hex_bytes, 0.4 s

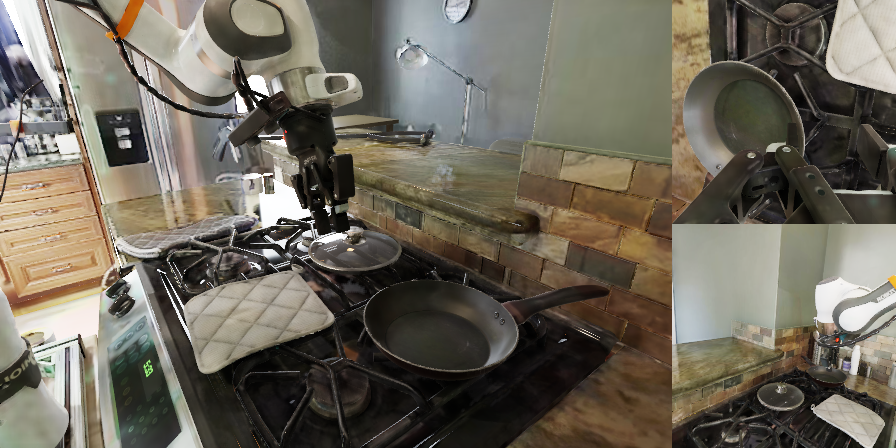R -13 213 514, 20 92 -33, -54 39 75, 48. Camera 422, -1 38 93, 100 4 0

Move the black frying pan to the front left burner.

67084A8CF8F47A57B18B4
